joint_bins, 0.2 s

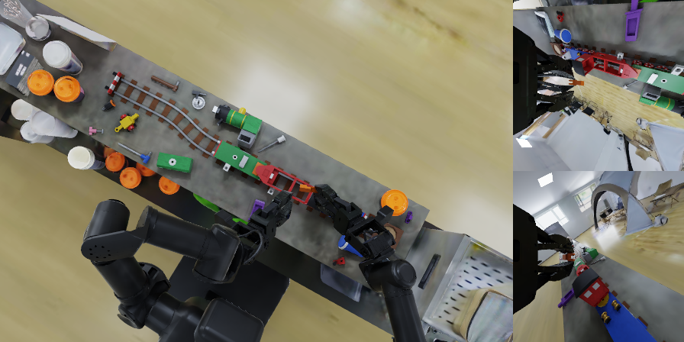R joints -117 -54 119 -100 146 19 -31, 514 -36 206, 22 80 -56, -62 -32 -71, 20. L joints 30 149 61 -132 -55 -39 -43, 448 18 250, 77 -24 -60, 64 41 65, 34. Camera 389 102 1438, 6 4 -100, 52 -85 0

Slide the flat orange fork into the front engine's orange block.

128 128 128 128 128 128 128 0 139 132 122 129 103 132 128 91
